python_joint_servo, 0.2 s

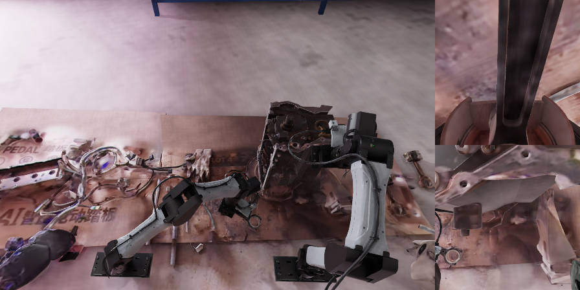R joints -12 78 97 -83 -6 -11, 280 -373 467, 45 1 -89, 1 -100 0, 98. L joints -59 154 122 -66 -9 52, 259 -53 84, 6 21 -98, -93 37 2, 71. Camera -131 -46 1134, 57 3 -82, 3 -100 -2
right.servo_j([-0.213, 1.356, 1.692, -1.448, -0.100, -0.200])
right.gripper.move(0.098)
left.servo_j([-1.034, 2.694, 2.128, -1.155, -0.165, 0.904])
left.gripper.move(0.071)

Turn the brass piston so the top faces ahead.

left.servo_j([-1.029, 2.690, 2.191, -1.086, -0.227, 1.459])
left.gripper.move(0.029)
